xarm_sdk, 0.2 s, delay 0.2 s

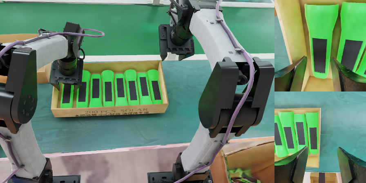R 386 -196 187, 45 2 -89, 3 -100 0, 57. L 340 175 64, 27 19 -95, 2 -98 -19, 47. Camera -124 3 718, 56 -11 -82, -6 -99 9
right.set_servo_cartesian([385.7, -195.7, 187.4, -179.8, -27.0, 1.9])
right.set_gripper_position(559)
left.set_servo_cartesian([340.0, 175.2, 63.8, -168.9, -15.4, -1.6])
left.set_gripper_position(458)

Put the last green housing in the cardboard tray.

right.set_servo_cartesian([385.6, -195.7, 187.6, -179.8, -26.9, 1.9])
right.set_gripper_position(570)
left.set_servo_cartesian([360.8, 209.5, 167.4, -178.0, -23.1, -0.8])
left.set_gripper_position(445)
